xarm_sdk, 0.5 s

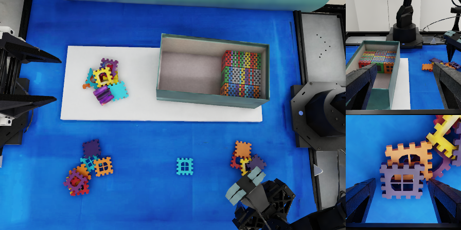R -223 -233 21, 24 6 -97, 67 -73 12, 58. L -2 188 297, -1 -100 2, -100 1 2, 61. Camera -130 10 655, 20 -5 -98, 1 -100 6
right.set_servo_cartesian([-223.3, -233.4, 20.5, 172.8, -12.1, 44.2])
right.set_gripper_position(800)
left.set_servo_cartesian([-1.9, 188.4, 297.1, 46.5, -88.3, 43.0])
left.set_gripper_position(840)

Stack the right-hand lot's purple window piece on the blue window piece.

right.set_servo_cartesian([-223.3, -233.2, 20.6, 172.8, -12.1, 44.2])
right.set_gripper_position(548)
left.set_servo_cartesian([-1.7, 188.4, 297.3, 45.8, -88.3, 43.8])
